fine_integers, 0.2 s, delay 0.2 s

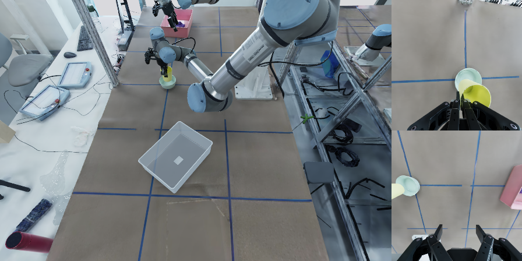R 540 -299 263, -34 0 -94, -1 -100 1, 87. L 595 49 138, 0 -12 -99, 0 -99 12, 4. Camera 350 1093 1018, 3 -57 -82, -100 -3 -2
53950,-29939,26329,30890,-131,-5416,8746,59504,4888,13782,30186,-79,-56,445

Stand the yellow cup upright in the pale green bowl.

53947,-29940,26330,30883,-136,-5424,8760,60352,3111,13526,30160,-116,-38,12
